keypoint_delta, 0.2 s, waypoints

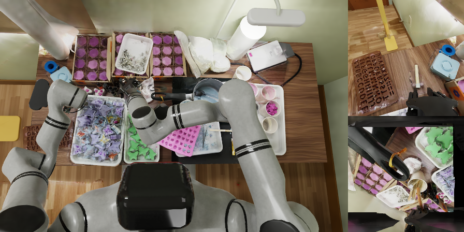R -130 733 243, -30 77 56, -74 19 -65, 12. L -378 844 187, -40 91 13, 29 0 96, 32. Camera 896, 7 98 16, 100 -7 0

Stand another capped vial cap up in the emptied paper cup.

R504561499494500494510496510 L478534505497500490503500506
